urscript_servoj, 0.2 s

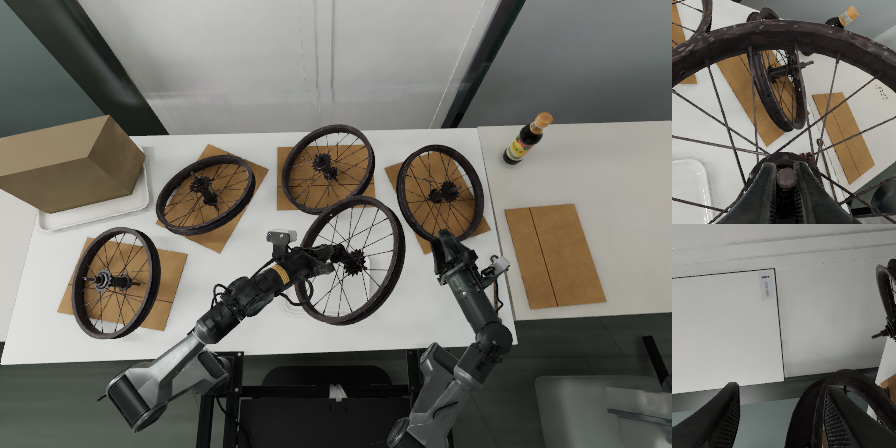R joints -39 41 -41 82 61 17, 249 -255 400, 94 34 -6, -10 9 -99, 44. L joints -48 70 -63 -12 25 -39, 250 -7 340, 54 -70 -47, -31 -68 66, 9. Camera 0 -10 1193, 34 -2 -94, -3 -100 1
servoj([-0.6782, 0.7073, -0.7149, 1.4359, 1.0609, 0.2976]) # right
rq_move(141) # right
servoj([-0.8364, 1.2169, -1.0939, -0.2059, 0.4344, -0.6894]) # left
rq_move(231) # left

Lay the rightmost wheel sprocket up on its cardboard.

servoj([-0.7057, 0.6956, -0.7394, 1.4446, 1.0567, 0.3768]) # right
rq_move(142) # right
servoj([-0.7562, 1.3129, -1.2624, -0.4689, 0.4148, -0.6712]) # left
rq_move(255) # left
